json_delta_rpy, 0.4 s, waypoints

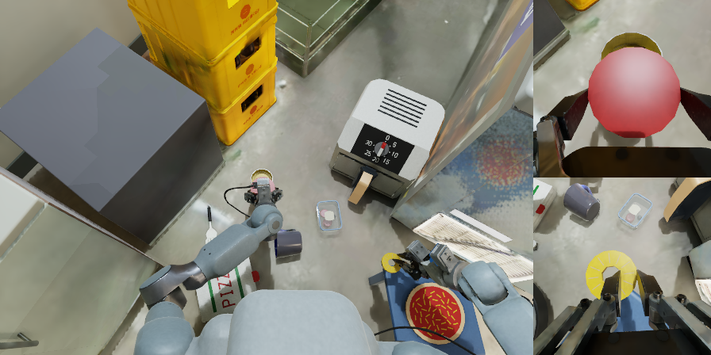R 269 -353 317, 33 34 -88, 72 -70 -1, 19. L 551 66 136, 63 7 -78, 11 -99 0, 92. Camera 74 31 1449, 37 2 -93, 2 -100 -1

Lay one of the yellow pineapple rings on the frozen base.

{"right": {"position": {"x": -124.1, "y": -96.7, "z": -12.7}, "rotation": {"roll": -0.4, "pitch": 0.2, "yaw": 1.0}, "grip": 0.17}, "left": {"position": {"x": -0.5, "y": -0.8, "z": -0.3}, "rotation": {"roll": -0.1, "pitch": 0.1, "yaw": 0.2}, "grip": 0.81}}
